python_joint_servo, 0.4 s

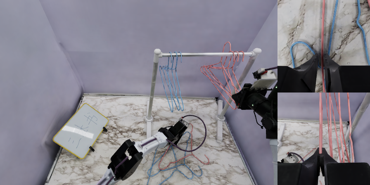R joints -12 81 109 -45 -13 -6, 386 -351 445, 96 3 -29, 4 -100 3, 4. L joints -52 141 117 -28 -7 -10, 378 -158 24, 47 -40 -79, -64 -76 0, 14. Camera -47 62 896, 69 1 -72, 3 -100 1
right.servo_j([-0.215, 1.416, 1.907, -0.792, -0.234, -0.107])
right.gripper.move(0.004)
left.servo_j([-0.911, 2.469, 2.049, -0.488, -0.130, -0.179])
left.gripper.move(0.014)

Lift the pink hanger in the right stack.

right.servo_j([-0.242, 1.233, 1.471, -0.406, -0.284, -0.089])
right.gripper.move(0.000)
left.servo_j([-0.914, 2.468, 2.053, -0.480, -0.136, -0.178])
